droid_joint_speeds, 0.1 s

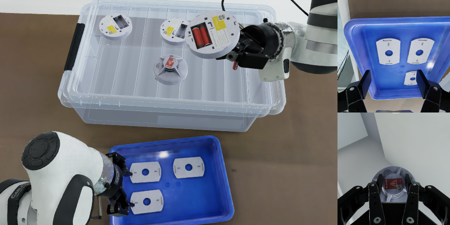R joints 14 13 -2 -113 101 57 69, 410 -37 453, -52 73 45, -78 -62 11, 45. L joints -8 -58 -49 -168 -63 124 -105, 227 135 110, 11 -30 -95, 98 18 5, 76. Camera 1 13 910, 50 4 -87, 7 -100 -1

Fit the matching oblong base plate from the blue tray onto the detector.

[0.00, 0.00, 0.00, 0.00, 0.00, 0.00, 0.00, 0.94, 0.12, 0.32, -0.35, -0.01, -0.35, 0.33, 0.21, 0.14]
